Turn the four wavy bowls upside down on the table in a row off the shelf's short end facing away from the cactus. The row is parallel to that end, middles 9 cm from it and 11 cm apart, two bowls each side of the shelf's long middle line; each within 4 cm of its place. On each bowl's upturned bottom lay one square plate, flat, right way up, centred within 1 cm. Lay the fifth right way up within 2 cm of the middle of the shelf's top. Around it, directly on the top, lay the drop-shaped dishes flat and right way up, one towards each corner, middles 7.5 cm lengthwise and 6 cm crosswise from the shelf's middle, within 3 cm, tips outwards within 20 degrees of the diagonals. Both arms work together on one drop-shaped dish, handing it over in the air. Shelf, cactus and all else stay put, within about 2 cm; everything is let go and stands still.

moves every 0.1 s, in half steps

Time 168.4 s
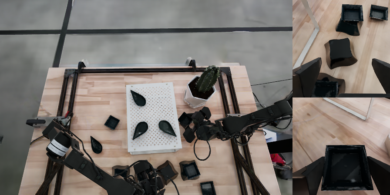C567 R549716310438564545564509576060 L515707241560577523538498407074

R517414465491478519490
R515410466490480517490
R513410464490482517490
R513410464490482517490
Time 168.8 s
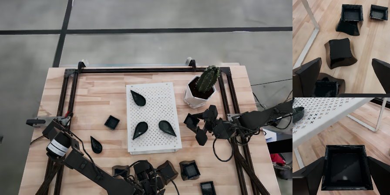C567 R551698303425558532551521583060 L515707241560577523538498407074

R513410464490482517490
R507446479493488509490
R501482492
hold
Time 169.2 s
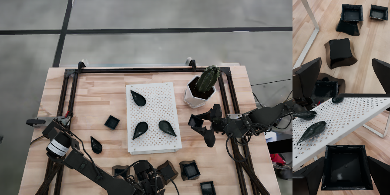C567 R553689299420555524544528585060 L515707241560577523538498407074

hold
hold
hold
R496496499502498500490
R481488497505494495490
